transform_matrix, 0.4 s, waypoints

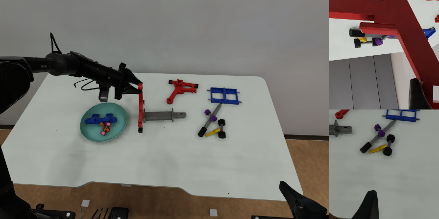R 95 -285 305, 78 9 -63, 12 -99 2, 99. L 443 113 182, 13 -80 -58, 99 6 14, 32. Camera 10 -9 658, 58 3 -82, 6 -100 0
right matrix: 0.619 0.123 0.776 0.095 0.090 -0.992 0.086 -0.285 0.780 0.017 -0.625 0.305; gripper: 0.099
left matrix: 0.078 0.989 0.129 0.443 0.594 0.057 -0.803 0.113 -0.801 0.139 -0.582 0.182; gripper: 0.032

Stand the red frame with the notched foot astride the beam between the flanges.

right matrix: 0.619 0.123 0.776 0.095 0.090 -0.992 0.085 -0.285 0.780 0.017 -0.625 0.305
left matrix: 0.074 0.988 0.137 0.444 0.596 0.066 -0.800 0.114 -0.799 0.141 -0.584 0.178; gripper: 0.000
